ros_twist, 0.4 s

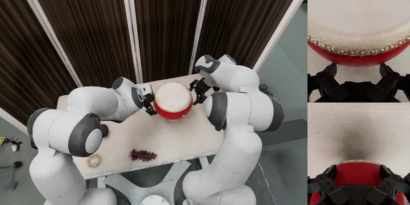R 557 -293 149, -8 51 -85, -99 -16 0, 85. L 518 -56 146, 8 -50 -86, -99 -17 0, 85. Camera -84 -26 1106, 55 -3 -83, -9 -100 -2

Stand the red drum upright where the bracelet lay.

right_twist: {linear: {x: -0.065, y: 0.034, z: 0.001}, angular: {x: 0.00, y: 0.00, z: 0.00}}
right_gripper: {position: 0.085}
left_twist: {linear: {x: -0.066, y: 0.033, z: 0.001}, angular: {x: 0.00, y: 0.00, z: 0.00}}
left_gripper: {position: 0.085}
